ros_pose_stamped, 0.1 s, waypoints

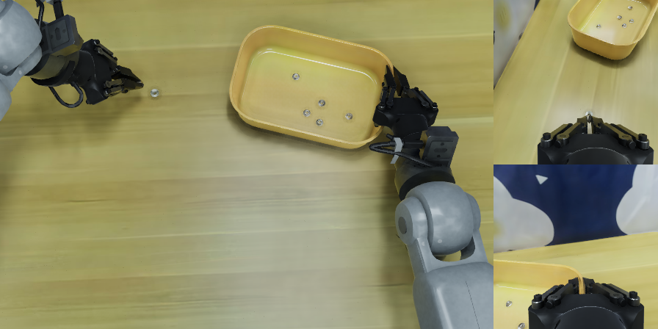R 608 -224 62, 87 5 -50, -1 -99 -12, 9. L 605 165 55, 12 -51 -85, -98 -21 -1, 9. Camera 162 15 1226, 25 -1 -97, -4 -100 0
right_pose: {position: {x: 0.6081, y: -0.2240, z: 0.0624}, orientation: {x: -0.865, y: 0.033, z: -0.499, w: 0.049}}
right_gripper: {position: 0.0092}
left_pose: {position: {x: 0.6052, y: 0.1645, z: 0.0546}, orientation: {x: 0.748, y: -0.607, z: 0.213, w: 0.166}}
left_gripper: {position: 0.0087}

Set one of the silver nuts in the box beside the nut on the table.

right_pose: {position: {x: 0.6083, y: -0.2243, z: 0.0621}, orientation: {x: -0.865, y: 0.029, z: -0.498, w: 0.050}}
right_gripper: {position: 0.0067}
left_pose: {position: {x: 0.6033, y: 0.1658, z: 0.0403}, orientation: {x: 0.748, y: -0.607, z: 0.211, w: 0.167}}
left_gripper: {position: 0.0000}
